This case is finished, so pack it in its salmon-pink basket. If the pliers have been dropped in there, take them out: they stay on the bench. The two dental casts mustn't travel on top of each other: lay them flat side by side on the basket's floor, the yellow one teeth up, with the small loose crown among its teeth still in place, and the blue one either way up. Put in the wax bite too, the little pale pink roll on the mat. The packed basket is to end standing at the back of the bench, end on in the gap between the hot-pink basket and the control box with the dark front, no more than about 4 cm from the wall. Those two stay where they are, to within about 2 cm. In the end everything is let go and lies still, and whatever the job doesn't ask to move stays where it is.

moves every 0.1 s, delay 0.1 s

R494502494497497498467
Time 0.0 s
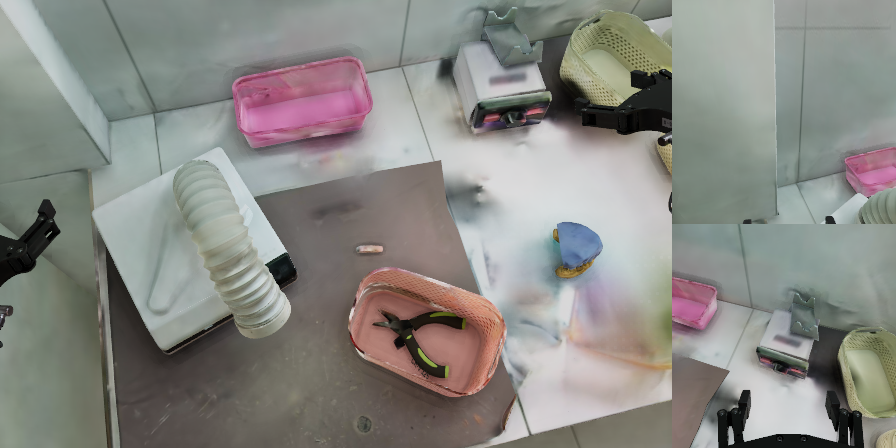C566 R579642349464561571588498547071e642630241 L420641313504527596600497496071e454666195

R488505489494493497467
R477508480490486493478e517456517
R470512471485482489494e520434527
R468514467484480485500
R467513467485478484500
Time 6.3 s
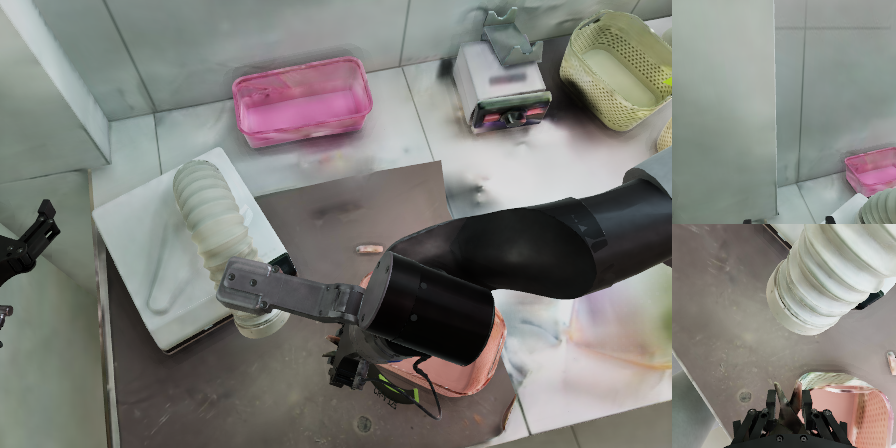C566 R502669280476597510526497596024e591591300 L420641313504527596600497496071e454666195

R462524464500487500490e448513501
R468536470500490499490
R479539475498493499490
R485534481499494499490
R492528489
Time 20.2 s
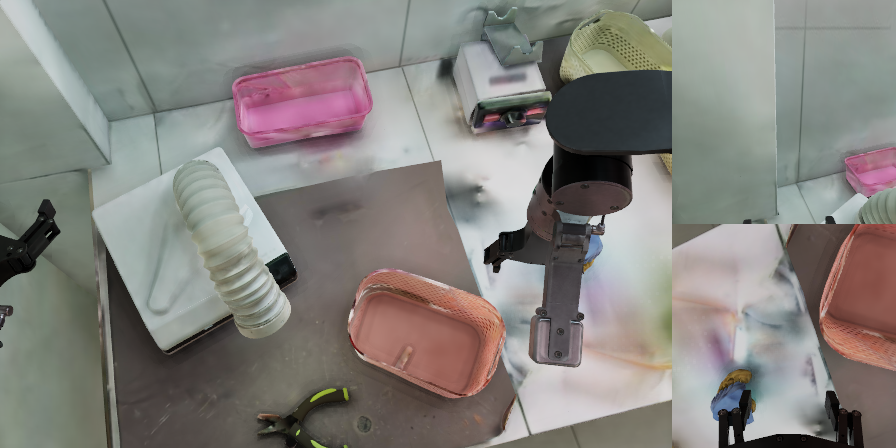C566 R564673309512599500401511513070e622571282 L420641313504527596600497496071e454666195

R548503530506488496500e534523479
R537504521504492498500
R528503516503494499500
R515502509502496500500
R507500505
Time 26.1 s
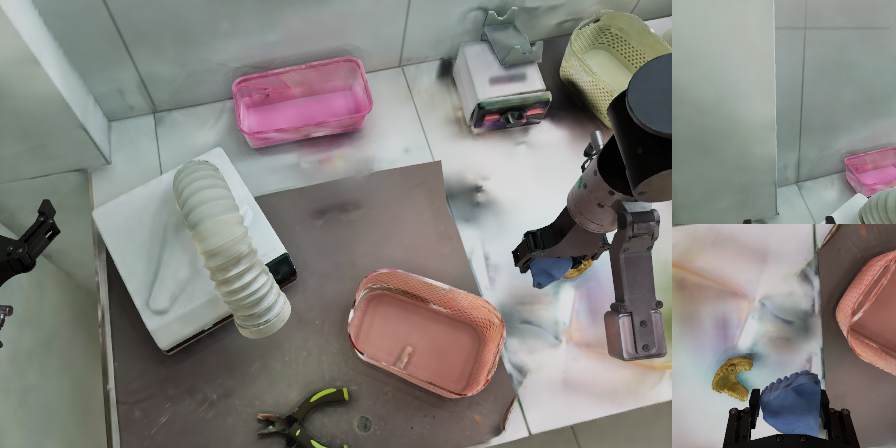C566 R566668308500600498400500491054e633577275 L420641313504527596600497496071e454666195

R454499463500487500500
R455501463500486499500
R462501468500488499500
R468501474500490500500e462483515
R479501482500494500500e472483508
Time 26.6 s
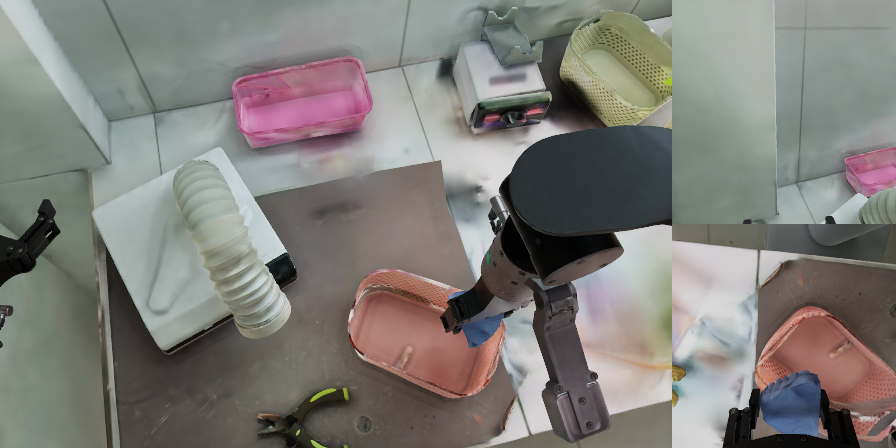C566 R542667290500600499405500468054e615570287 L420641313504527596600497496071e454666195

R489500491500496499500
R495500496
R498501499
R499501501
hold
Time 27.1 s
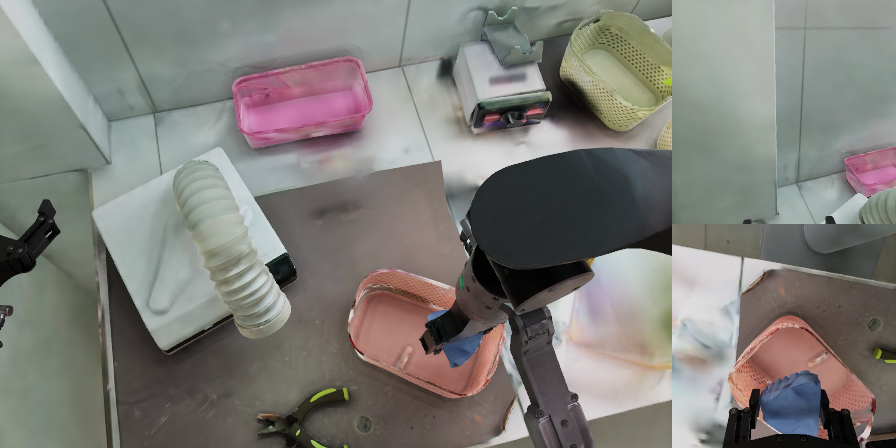C566 R538667286501600498407500463054e608567289 L420641313504527596600497496071e454666195

R499509500
R499517499
R500527498
R500534498
R501534498
R501532498
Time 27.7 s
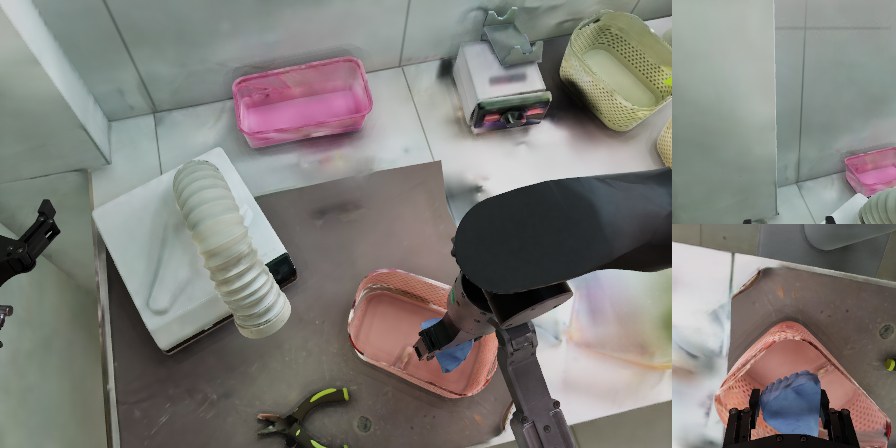C566 R537678286500600499407500463054e605572292 L420641313504527596600497496071e454666195

R501527499
R501523498
R501518499e501520505
R500516500e503520504
R500513499
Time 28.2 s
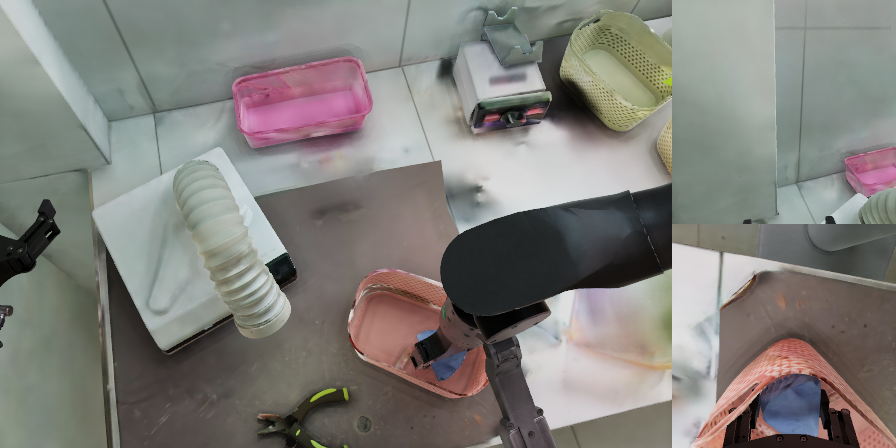C566 R537689286501600499407500463054e602579296 L420641313504527596600497496071e454666195

R500510500
R500506500
R500503500
hold
hold
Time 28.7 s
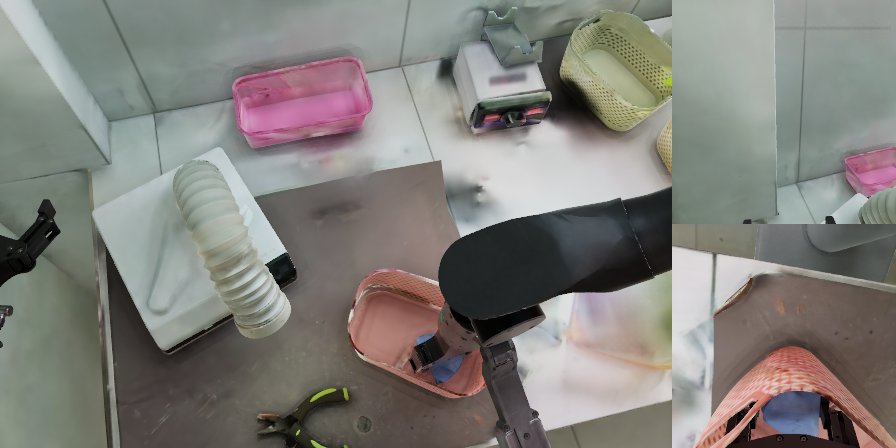C566 R538692285501600498407500463054e602582296 L420641313504527596600497496071e454666195

R499501501500500500514
R499501501500500500505
hold
hold
hold
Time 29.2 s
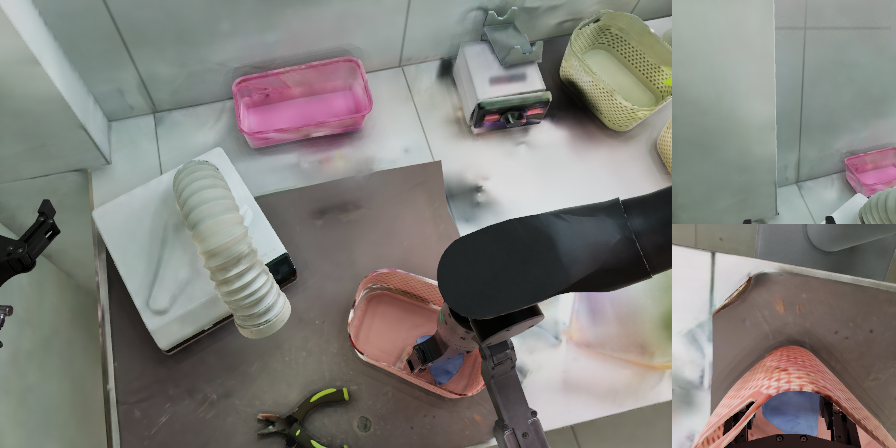C566 R537693286501600498407500463059e602582296 L420641313504527596600497496071e454666195

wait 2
R500491500
R500483500
R500473501
R500467500
R505457506501502501500
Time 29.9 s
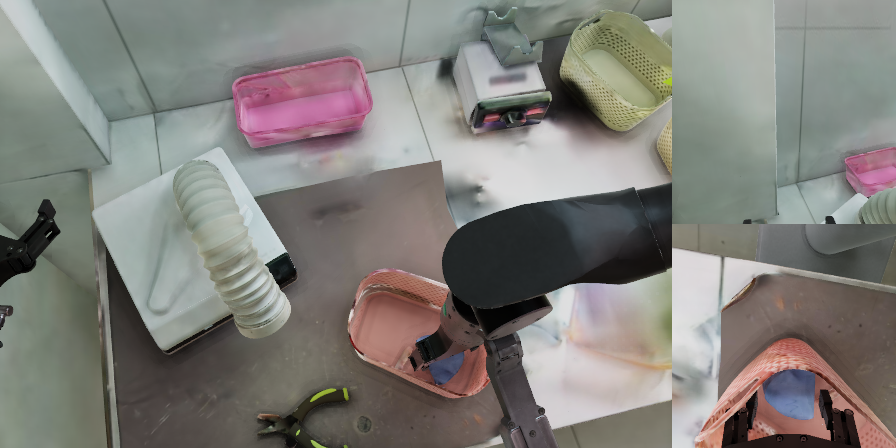C566 R537685285501600497407500463059e605579294 L420641313504527596600497496071e454666195

R511451510501503501500
R527467524502509501487
R540487534503514501487
R549502535501516500491
R549507535500516500500
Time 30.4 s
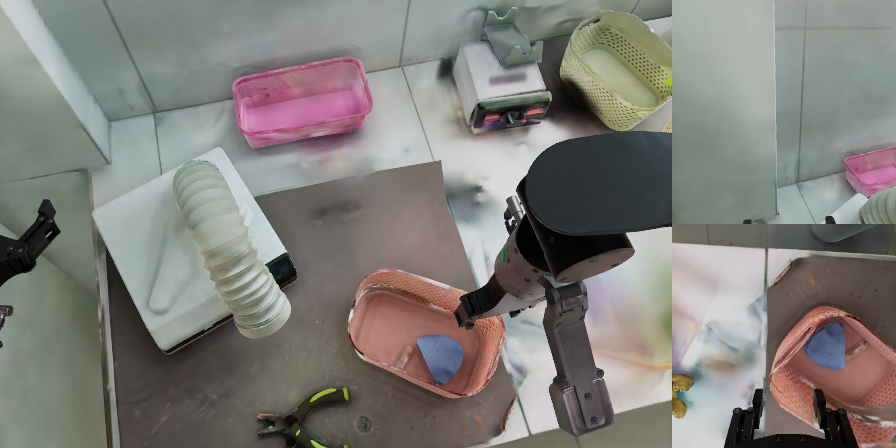C566 R550671295500600499403500476047e621573284 L420641313504527596600497496071e454666195

R549511535500517500500
R549513535501517500500
R548514534501516500500
R547514533500516501500
R540512528500513500500e515519486
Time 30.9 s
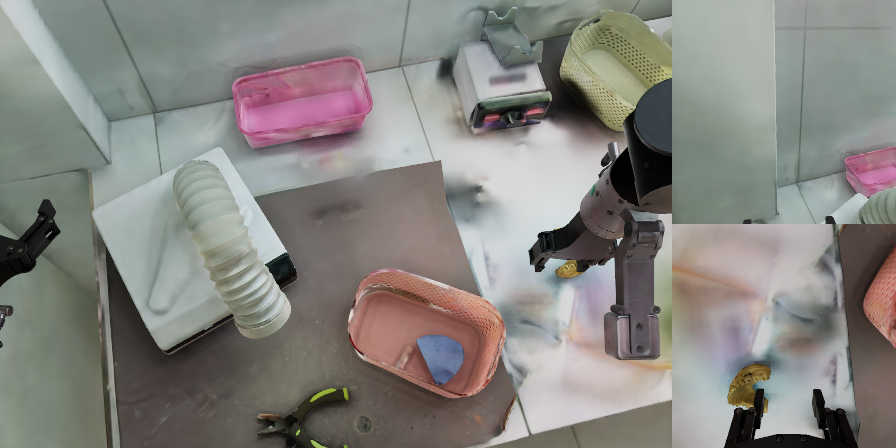C566 R575677312500600500400500504046e635580273 L420641313504527596600497496071e454666195

R533510523500511500500e511517490
R520508513500507501500
R513505507500504500500
R505501502
hold
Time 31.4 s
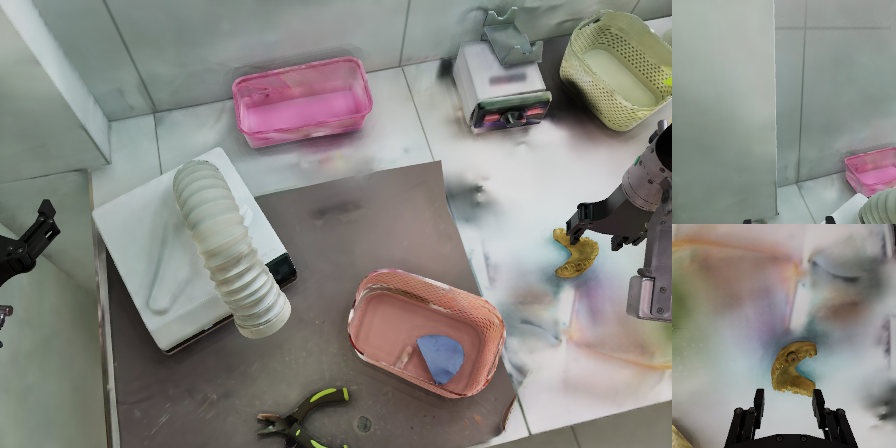C566 R587681320500600500401500517046e639586269 L420641313504527596600497496071e454666195

hold
hold
R501508500
R501516500
R500522499
R500525499
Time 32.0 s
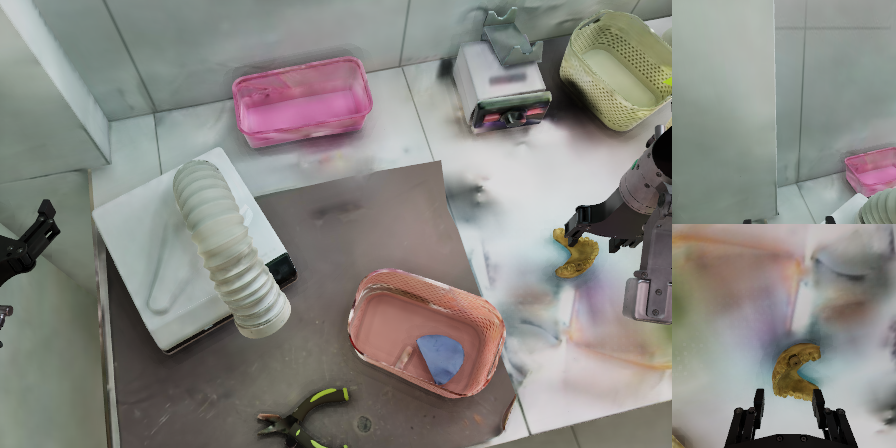C566 R587685321500600501401500517046e639586270 L420641313504527596600497496071e454666195

R500522499
R501518498e498511504
R500513499e500511502
R500512498
R501509500
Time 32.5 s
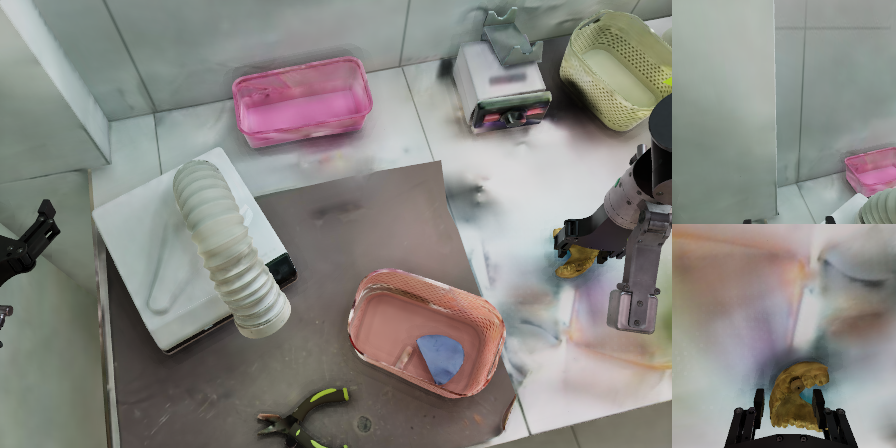C566 R587694320500600500401500517046e637590272 L420641313504527596600497496071e454666195

R500507500
R500504500
R499502500
hold
hold
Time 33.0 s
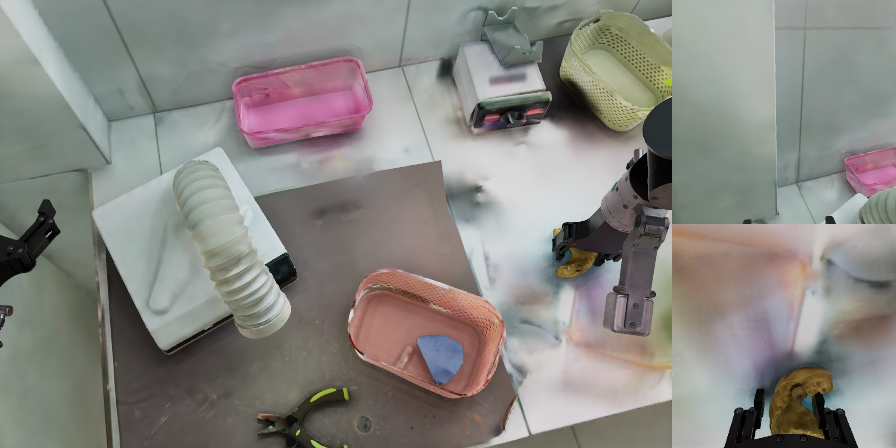C566 R587696321500600500401500517046e637590273 L420641313504527596600497496071e454666195

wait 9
R500500499
R500498499
R500498500500501500495
R500499500500500500495
R500499500500500500490
R500499500500500500490
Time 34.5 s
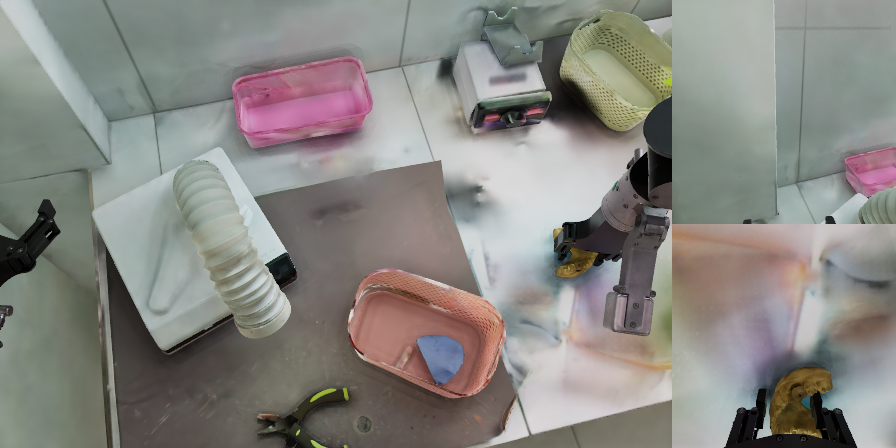C566 R587695320500600500402500517040e637590273 L420641313504527596600497496071e454666195

R500500500500500500490
R500500500500500500490
R500500500500500500495
R500500500500500500495
R500496500500500500495
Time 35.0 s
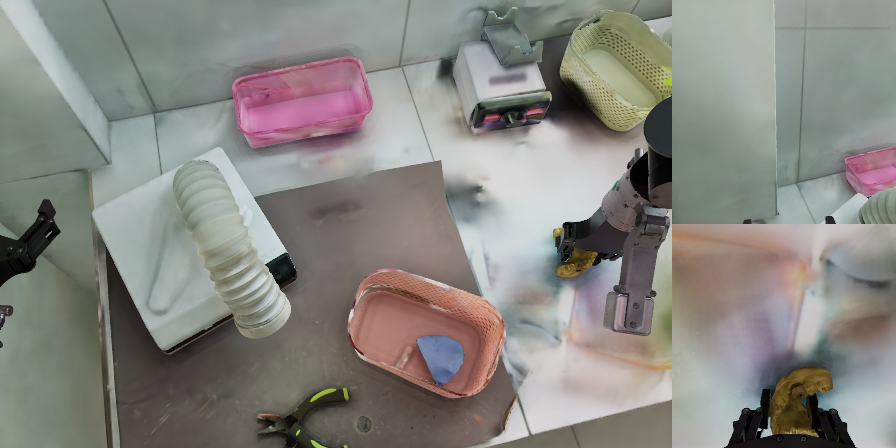C566 R587695320500600500402500517034e637590273 L420641313504527596600497496071e454666195

R500493500500500500505
R499482501
R498474500
R498474502
R498478502
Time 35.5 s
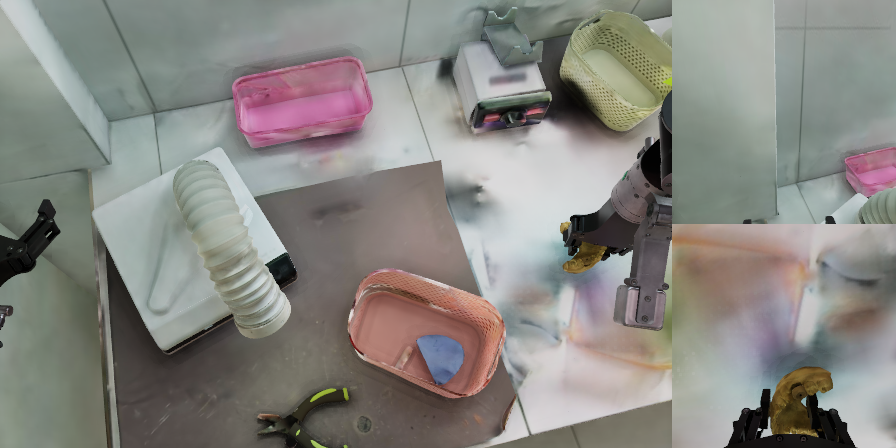C566 R588688320501600499402501518034e639589271 L420641313504527596600497496071e454666195

R498488501
R498496501
hold
hold
R494496497
R488493495
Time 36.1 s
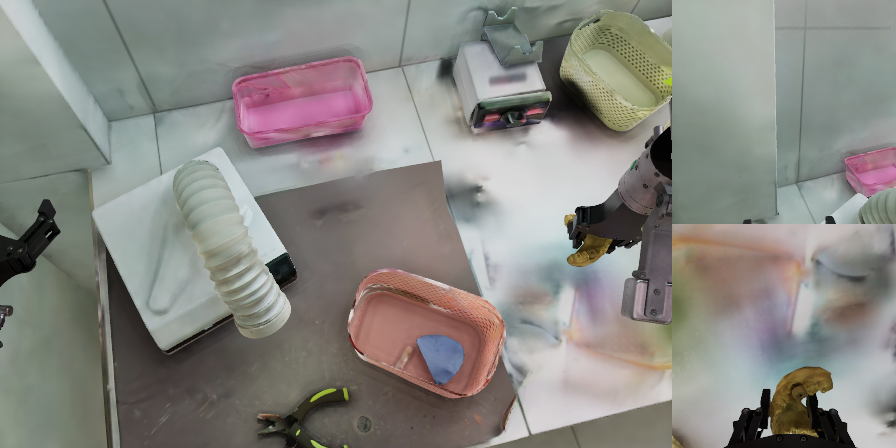C566 R587684320500600500402500518034e639588270 L420641313504527596600497496071e454666195

R475486491
R465481487501498500500
R456476484501496500500
R452474482500497500500
R449475481501497500500
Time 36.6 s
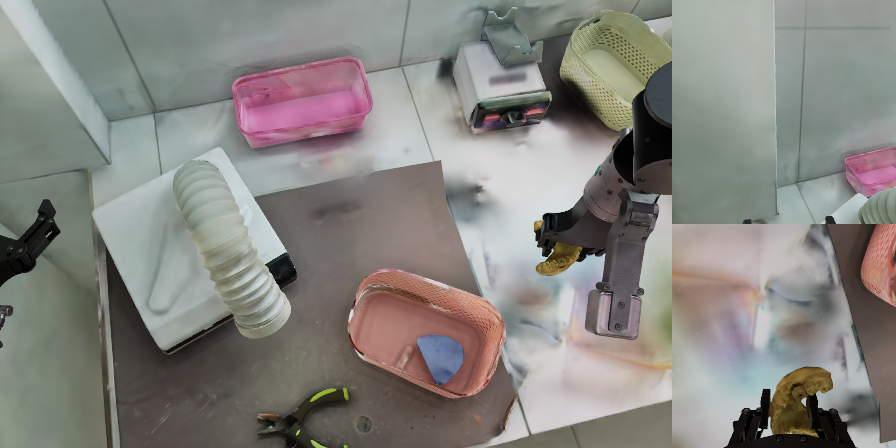C566 R572676314500600499401500517034e635584275 L420641313504527596600497496071e454666195

R448479481501497500500e468474524
R446488479500496500500e461473526
R447494480501496499500
R447499478501497500500
R446500477501497500500
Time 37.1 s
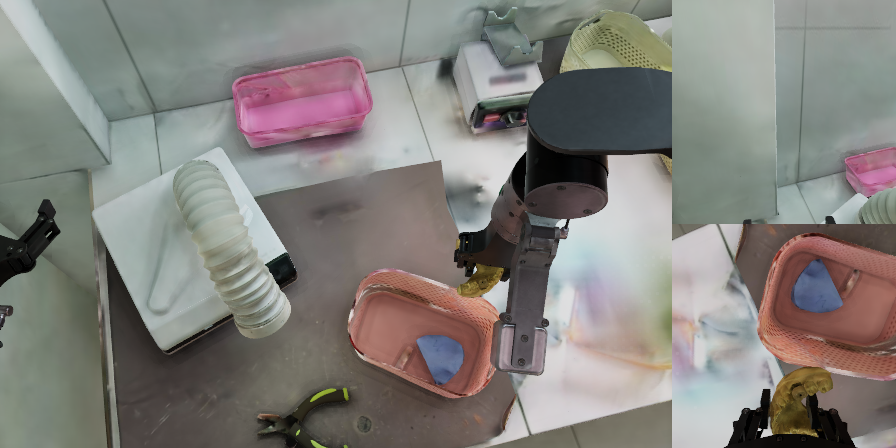C566 R548669306500600500401500514034e620575286 L420641313504527596600497496071e454666195

R455501480500497500500e452485517
R462500484500497500500e457484511
R477499493
R485500496
R493500499
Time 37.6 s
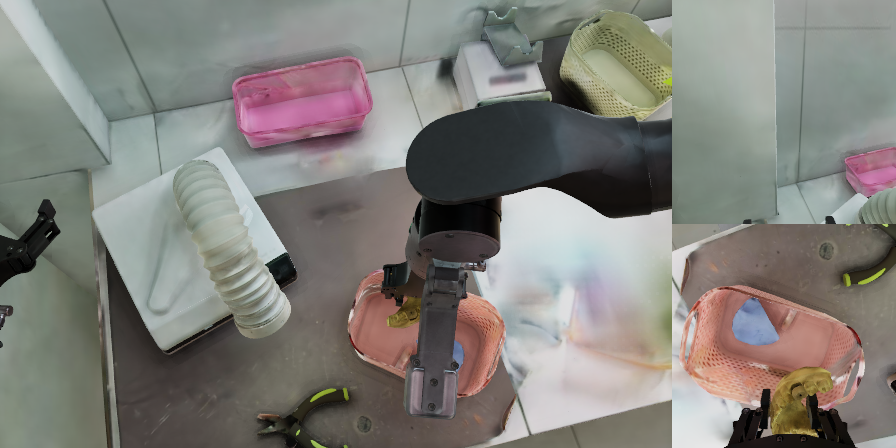C566 R526669297500600500401500511034e599570294 L420641313504527596600497496071e454666195

R497500499e494494499
Re496493498
hold
hold
hold
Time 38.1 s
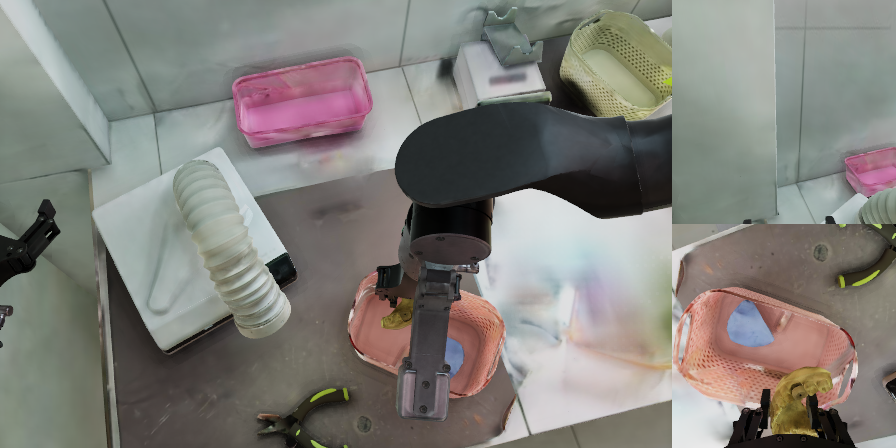C566 R525669296500600500401500511034e597569294 L420641313504527596600497496071e454666195

hold
R500510500500498500500
R500520501500496500500
R502532499
R502538499
R502536497
R501530498
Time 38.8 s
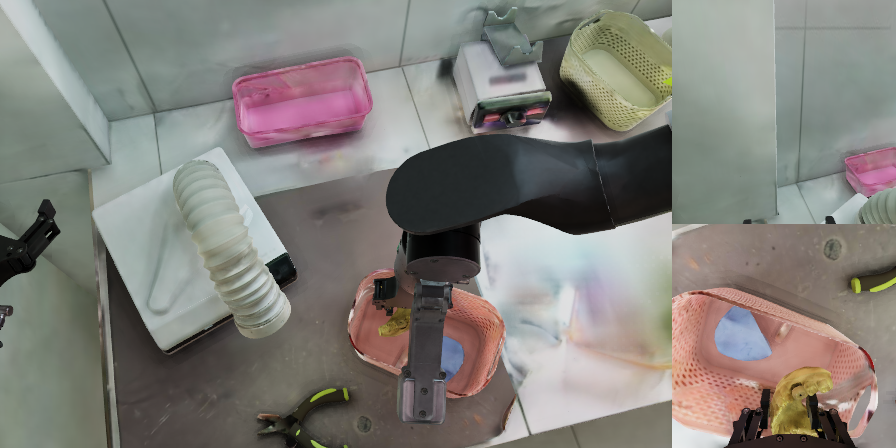C566 R525681297499600501400499507034e594574297 L420641313504527596600497496071e454666195

R501525499
R501523499
R501518499
R501514499
R500511500
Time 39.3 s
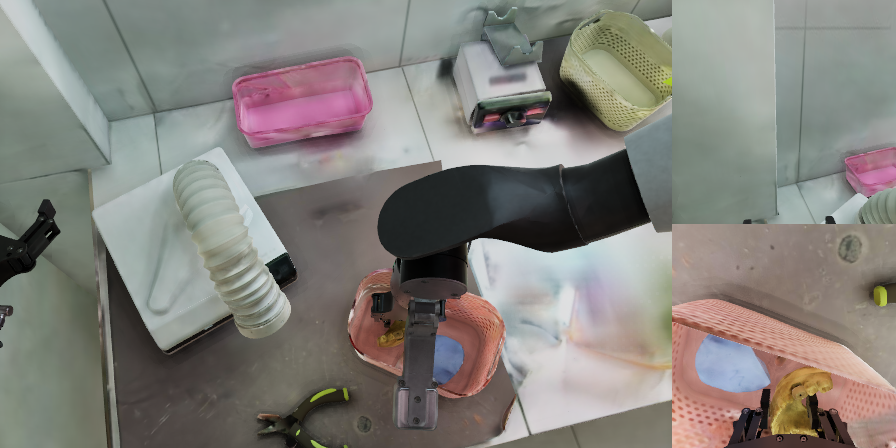C566 R525692296500600500400500507034e590580299 L420641313504527596600497496071e454666195

R500510500
R501506500e503510501
R501503500e504508501
R501503499500500500514
R501502499500500500505
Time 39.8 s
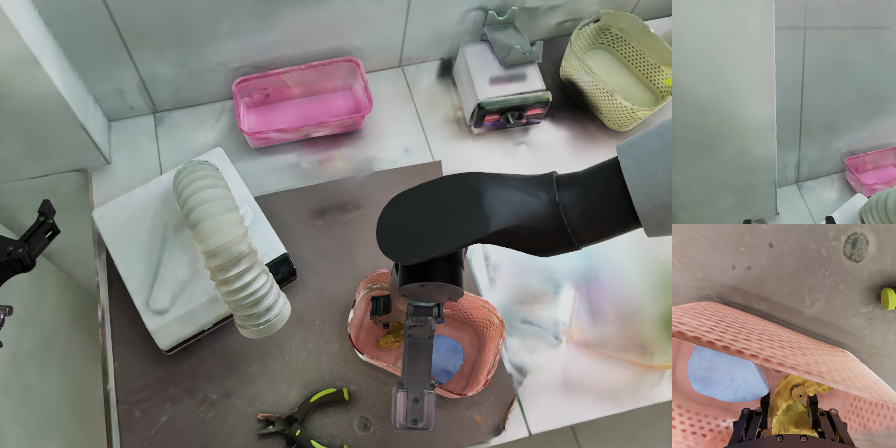C566 R525695297500600500400500507036e590583299 L420641313504527596600497496071e454666195

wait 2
R501502499
R501502499
hold
R501494499
R501487499
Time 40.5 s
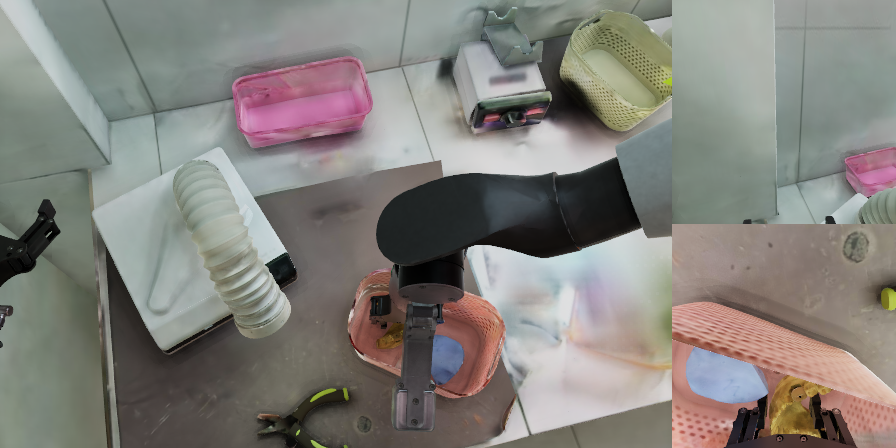C566 R525695296500600500400500507039e591583299 L420641313504527596600497496071e454666195

R500482500
R500482501
R500489501
R500496500
hold
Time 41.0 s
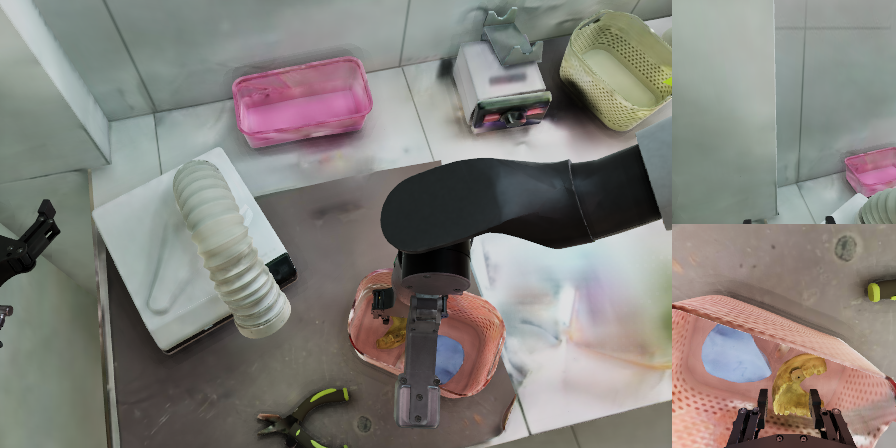C566 R525689297500600501400500507039e592580298 L420641313504527596600497496071e454666195

hold
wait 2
R500492500
R500485500
R499471501
R499461500
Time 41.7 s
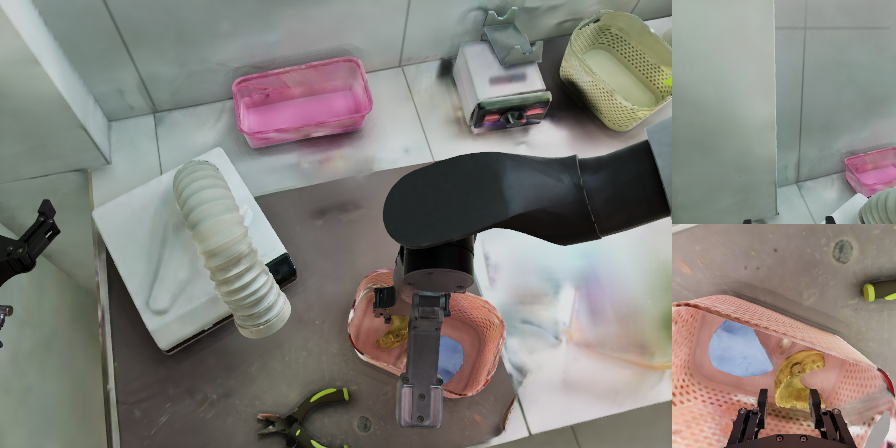C566 R526684296500600500400500507039e595578297 L420641313504527596600497496071e454666195

R509461495496504503500
R521467488491508505500
R536481482487513507493e558496476
R543492477484516509493e567506468
R541497478485515508495
